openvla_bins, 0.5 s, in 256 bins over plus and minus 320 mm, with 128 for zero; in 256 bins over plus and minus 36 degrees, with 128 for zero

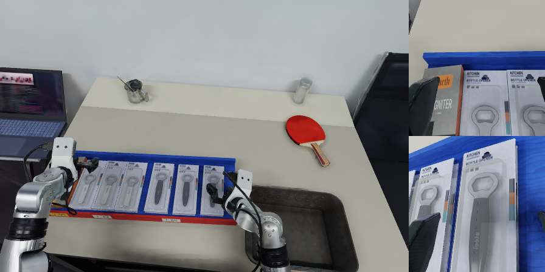R 49 159 732, -35 -19 92, 87 29 39, 79. L -357 68 709, -3 -27 96, 99 9 5, 79. Camera 774, 3 -63 -78

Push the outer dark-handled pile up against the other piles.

124 132 132 128 128 128 253 128 128 128 128 128 128 255
